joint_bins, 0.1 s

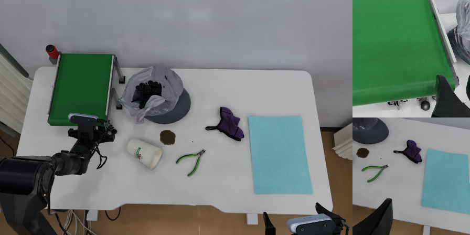R joints 2 -1 -25 4 70 -9, 90 -286 355, 75 9 -66, 16 -99 5, 125. L joints -3 109 -32 1 -39 1, 394 264 185, 78 -9 -62, -13 -99 -2, 27. Camera 43 -4 1116, 37 0 -93, 0 -100 -1

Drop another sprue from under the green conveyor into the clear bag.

128 128 128 128 128 128 255 135 136 133 132 115 128 57
